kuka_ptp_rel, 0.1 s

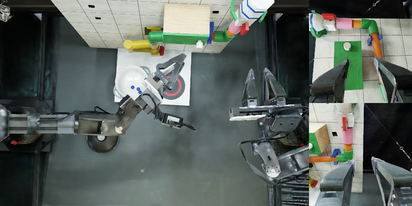R joints 23 -22 35 -80 108 106, 122 -236 358, 100 5 -8, 6 -100 2, 25. L joints 0 9 15 -70 -49 146, 161 -59 320, 69 -72 -3, -7 -2 -100, 42. Camera -2 0 949, 9 1 -100, 1 -100 -1

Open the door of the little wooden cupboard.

R: GRIP(25.5)
L: PTP_REL {A1 0.22, A2 0.01, A3 -0.46, A4 -0.17, A5 0.67, A6 1.25}
L: GRIP(41.6)
